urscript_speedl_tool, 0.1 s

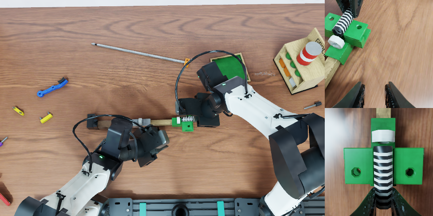R 79 851 263, -35 94 -2, -4 0 100, 15. L -29 837 178, 76 59 28, 36 -2 -93, 18. Camera 905, -3 94 33, 100 4 0

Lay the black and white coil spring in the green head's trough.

speedl(in_tool([-0.009, 0.006, 0.024, 0.00, 0.00, 0.00]), a=5) # right
rq_move(222) # right
speedl(in_tool([0.000, 0.000, 0.000, 0.00, 0.00, 0.00]), a=5) # left
rq_move(207) # left
